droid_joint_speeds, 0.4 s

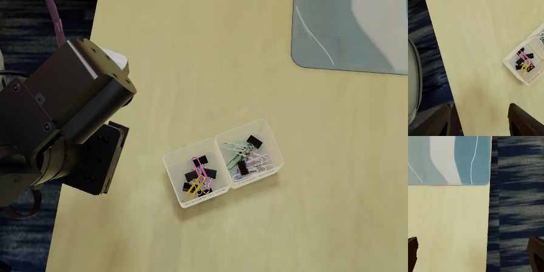R joints -14 75 91 -78 -6 -12, 279 -358 305, 48 -1 -88, 0 -100 1, 90. L joints -47 78 71 -66 -9 -28, 216 120 194, 32 -11 -94, -30 -96 1, 49. Camera 60 -12 789, 27 2 -96, 6 -100 0

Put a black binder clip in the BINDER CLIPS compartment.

[0.00, 0.00, 0.00, 0.00, 0.00, 0.00, 0.00, -0.34, 0.33, -0.01, 0.26, -0.04, -0.18, 0.46]
